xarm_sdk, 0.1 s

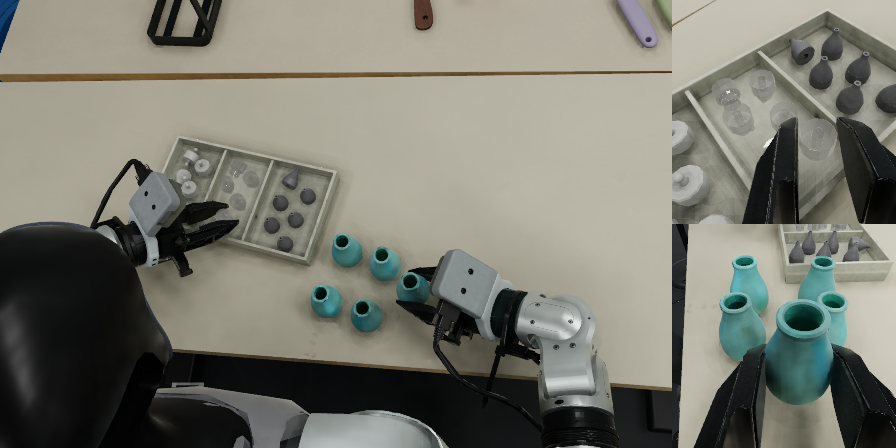R 194 -155 51, 34 88 -34, 93 -36 0, 29. L 292 75 45, 49 -72 -49, -82 -57 1, 19. Camera -8 -203 742, 37 18 -91, 4 -98 -18
right.set_servo_cartesian([193.7, -155.5, 51.2, 179.2, -70.0, 69.8])
right.set_gripper_position(298)
left.set_servo_cartesian([291.6, 74.9, 45.2, 178.6, -60.7, -54.4])
left.set_gripper_position(197)

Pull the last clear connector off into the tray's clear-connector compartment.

right.set_servo_cartesian([187.6, -156.6, 21.1, 182.2, -68.6, 67.5])
right.set_gripper_position(0)
left.set_servo_cartesian([290.5, 75.7, 36.8, 179.2, -60.3, -54.9])
left.set_gripper_position(0)
